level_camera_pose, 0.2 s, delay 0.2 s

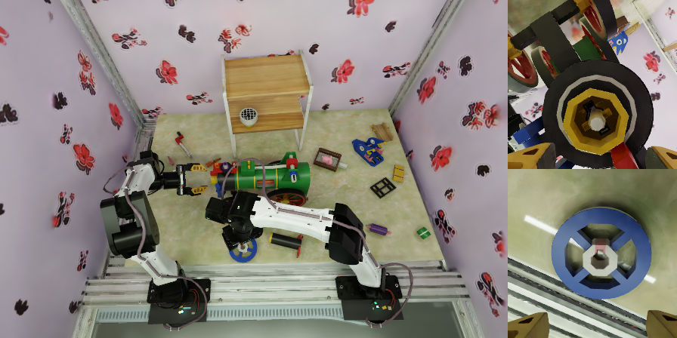R -57 856 263, -8 100 -2, 88 7 48, 54. L -188 797 457, 91 33 24, -2 -56 83, 52. Camera 961, -2 85 53, 100 2 0
R486714316492600498588507548054 L453699364591533524498444583052

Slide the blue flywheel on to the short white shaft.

R485717316499600499588501547053
